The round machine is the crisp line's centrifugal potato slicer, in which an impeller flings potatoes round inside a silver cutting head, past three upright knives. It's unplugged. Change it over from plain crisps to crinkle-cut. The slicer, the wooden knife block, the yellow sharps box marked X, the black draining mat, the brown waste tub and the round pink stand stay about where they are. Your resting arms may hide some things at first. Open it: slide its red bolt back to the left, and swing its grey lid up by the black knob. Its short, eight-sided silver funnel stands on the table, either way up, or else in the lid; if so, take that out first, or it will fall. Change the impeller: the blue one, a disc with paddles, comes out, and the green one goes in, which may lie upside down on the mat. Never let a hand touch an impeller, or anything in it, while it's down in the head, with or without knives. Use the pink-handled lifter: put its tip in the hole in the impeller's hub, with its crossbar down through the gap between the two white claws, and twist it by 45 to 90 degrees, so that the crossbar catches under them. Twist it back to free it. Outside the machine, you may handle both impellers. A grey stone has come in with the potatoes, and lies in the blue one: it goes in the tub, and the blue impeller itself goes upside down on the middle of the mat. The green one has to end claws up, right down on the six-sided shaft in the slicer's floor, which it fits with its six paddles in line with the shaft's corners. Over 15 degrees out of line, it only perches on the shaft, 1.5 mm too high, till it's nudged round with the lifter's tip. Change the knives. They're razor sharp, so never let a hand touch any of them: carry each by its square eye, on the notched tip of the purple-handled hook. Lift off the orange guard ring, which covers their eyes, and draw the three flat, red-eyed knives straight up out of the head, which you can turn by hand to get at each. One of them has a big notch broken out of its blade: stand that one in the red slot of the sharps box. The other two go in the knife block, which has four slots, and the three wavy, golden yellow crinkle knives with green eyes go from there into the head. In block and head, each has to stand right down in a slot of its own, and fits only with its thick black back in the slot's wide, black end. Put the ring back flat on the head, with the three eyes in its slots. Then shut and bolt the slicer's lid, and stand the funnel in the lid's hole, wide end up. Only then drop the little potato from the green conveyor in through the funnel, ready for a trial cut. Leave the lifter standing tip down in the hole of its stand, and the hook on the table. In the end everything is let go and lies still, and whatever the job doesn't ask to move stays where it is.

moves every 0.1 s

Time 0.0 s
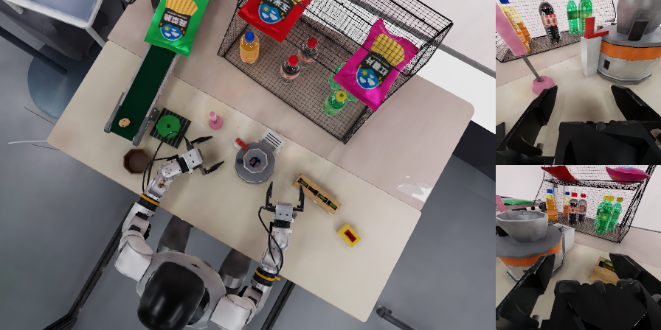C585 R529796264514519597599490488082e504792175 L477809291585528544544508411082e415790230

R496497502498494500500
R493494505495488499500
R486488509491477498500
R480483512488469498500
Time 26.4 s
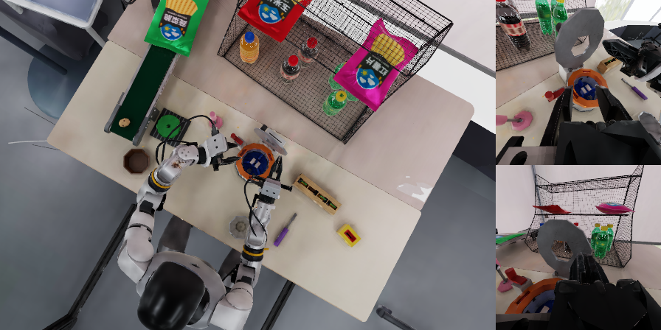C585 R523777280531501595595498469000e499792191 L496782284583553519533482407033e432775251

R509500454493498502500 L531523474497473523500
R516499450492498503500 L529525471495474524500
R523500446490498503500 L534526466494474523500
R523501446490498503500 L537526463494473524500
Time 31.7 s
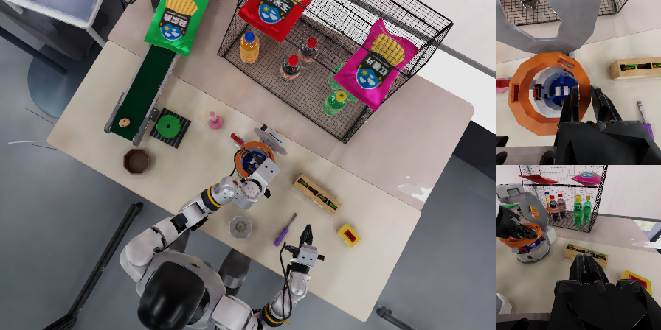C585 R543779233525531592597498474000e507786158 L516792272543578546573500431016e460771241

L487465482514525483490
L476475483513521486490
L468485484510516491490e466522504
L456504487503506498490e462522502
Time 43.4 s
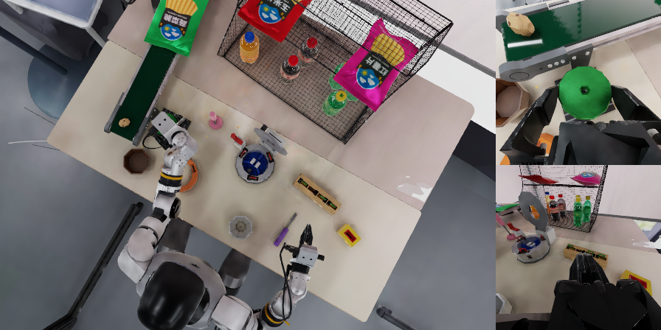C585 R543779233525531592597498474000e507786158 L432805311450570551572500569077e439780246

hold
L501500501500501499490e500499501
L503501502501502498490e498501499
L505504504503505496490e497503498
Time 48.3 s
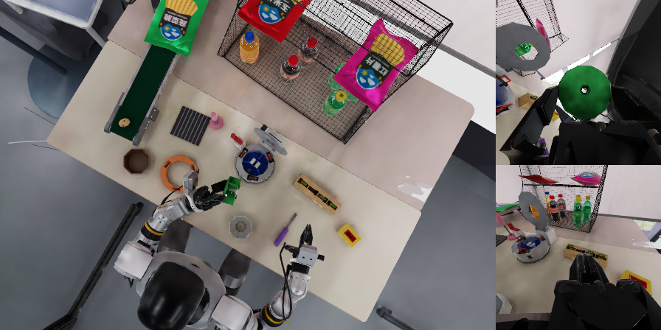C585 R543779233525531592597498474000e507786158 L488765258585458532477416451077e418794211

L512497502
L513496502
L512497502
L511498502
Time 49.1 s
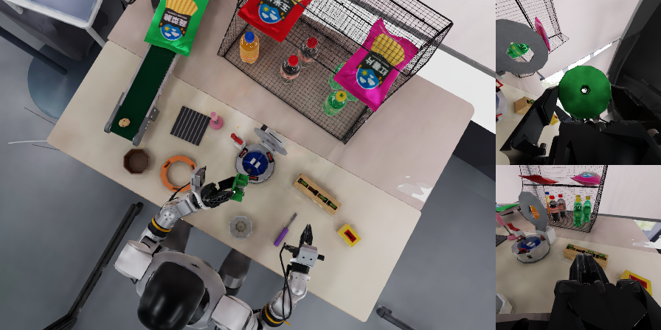C585 R543779233525531592597498474000e507786158 L493762260585458532477416451077e422794214

L505500499
L504500499
L503500499
L503500499
L503499499
L503499498
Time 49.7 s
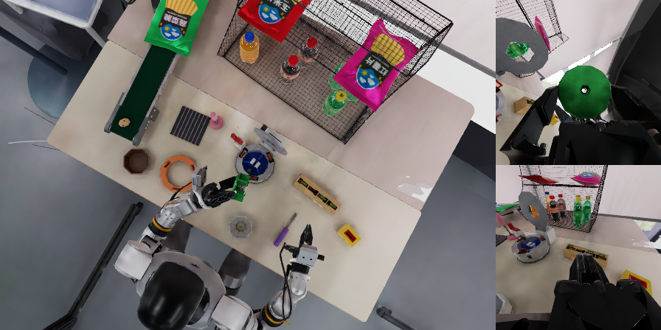C585 R543779233525531592597498474000e507786158 L494762260585458532477416451077e423794214

L502500499
hold
hold
hold
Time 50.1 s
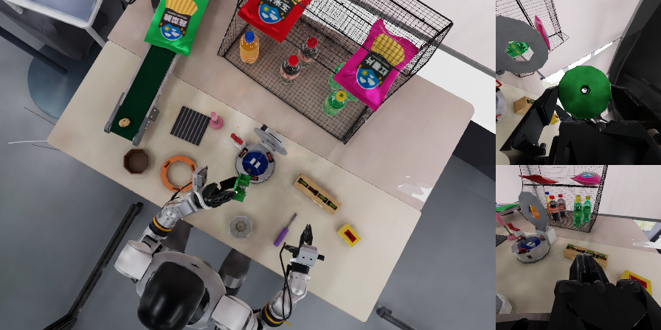C585 R543779233525531592597498474000e507786158 L494763260585459532478416451077e423794215

hold
R495499502502495503514
R491499504505491506506
R483497507509482512500
R477495510512476516500
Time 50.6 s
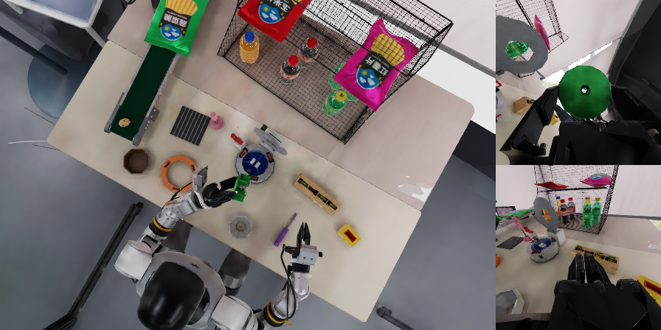C585 R539779234509527596599508488002e508786159 L494763260585459532477416451077e423794215

R473495511514472519505
R471494512516471520506
R469495512516472521507
R468494512517472522500
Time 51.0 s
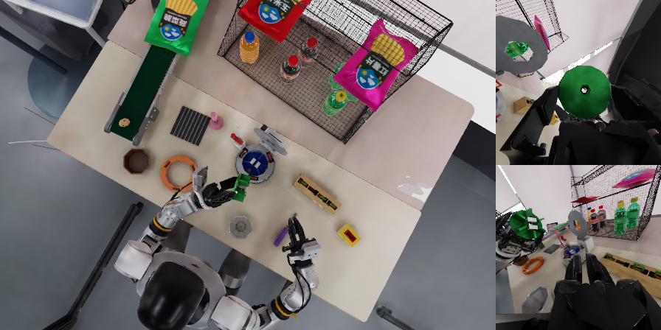C585 R529777239472507596592530524008e510787163 L494763260585459532477416451077e423794215

R466494513517473523505
R465494513517474523500
R462494514517475524507
R460493514518476524505
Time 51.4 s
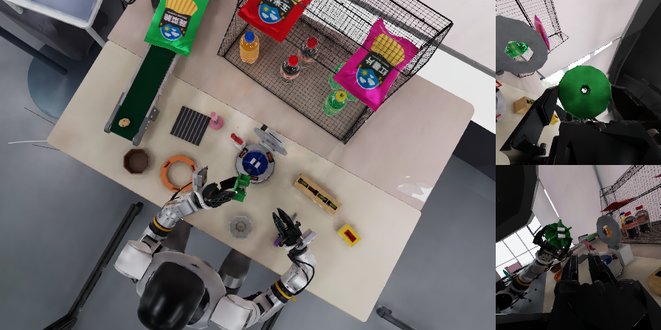C585 R517775243447477582569544557015e508790172 L494763260585459532477416451077e423794215

R455493517518478525508
R451491519518480525506
R456492517515484520507
R465493513512488514500
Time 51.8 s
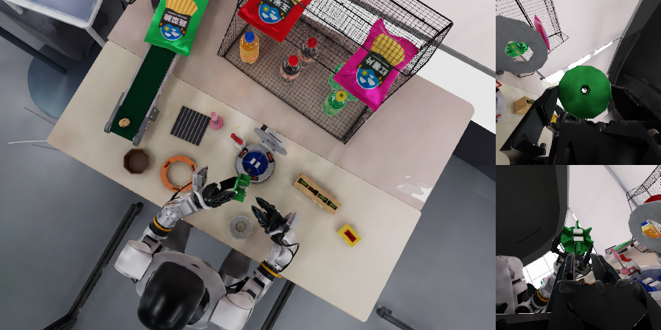C585 R503773249443447563543547577024e501793181 L494763260585459532477416451077e423794215

R479496507507493507500e496500509
R489497503503496503500e501500502
R495496501502498501500
R497496501
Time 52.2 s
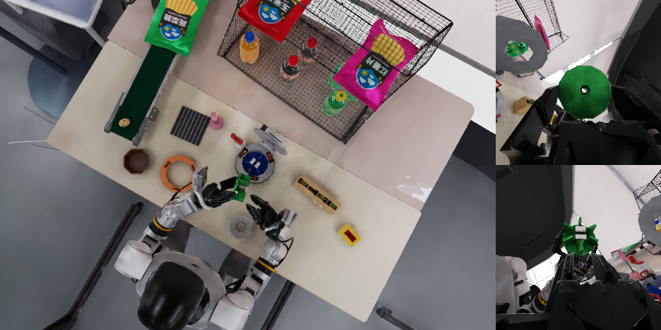C585 R500773250443443560538546580025e501793183 L494763260585459532477416451077e423794215

R497497500
R497497500
R497497500
R498498501
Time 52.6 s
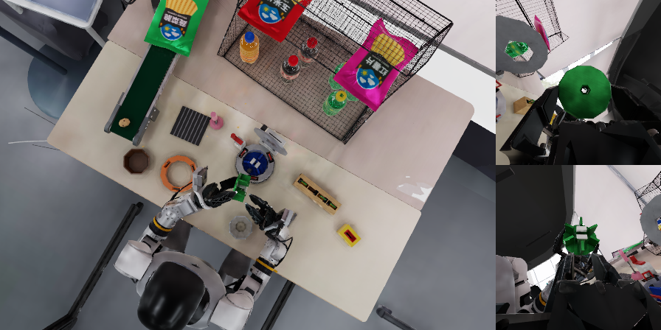C585 R499773250443442559537546581025e501793183 L494763260585459532477416451077e423794215

R499498501
hold
hold
hold
R495495506500495499500
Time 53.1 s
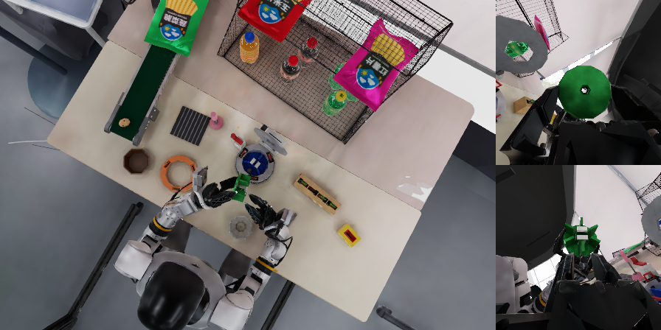C585 R499772251443442558537545581025e501793184 L494763260585459532477416451077e423794215

R491490512500491498500
R488489513499493498500
R489492511498497500500
R492495505
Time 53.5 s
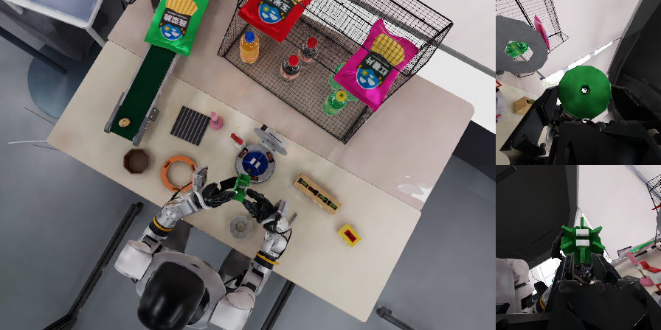C585 R495768255438443554532544584025e502792187 L494763260585459532477416451077e423794215

R496497502
R499499500500499500474
R500500500500499500474
R500500500500500500487
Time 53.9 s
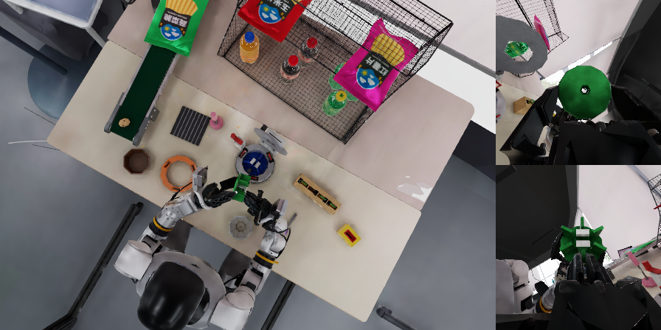C585 R495768255438443554532544584005e502792188 L494763260585458531477416451077e423794215

hold
hold
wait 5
L500500500500500499514
L500500500500500499506
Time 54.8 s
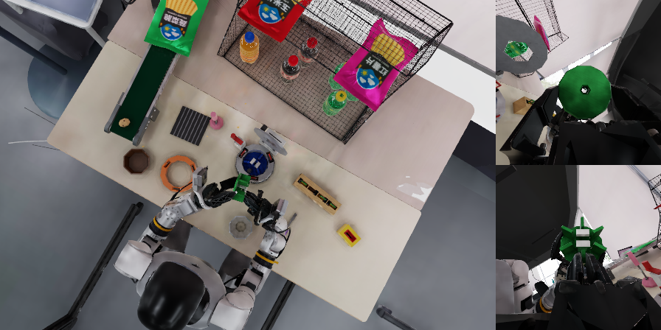C585 R494768255438443554532545584005e502792188 L494762260585458531477416451079e423794215

L500500500500500500505
hold
hold
hold
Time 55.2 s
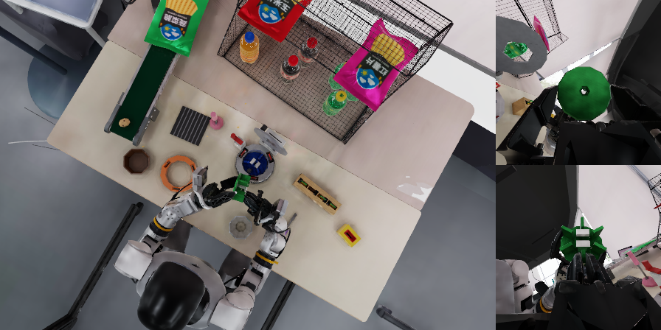C585 R494768255438443554532545584005e502792188 L494762260585458532476416451081e423794214

L495503498
L491505496
L488505495
L492502497
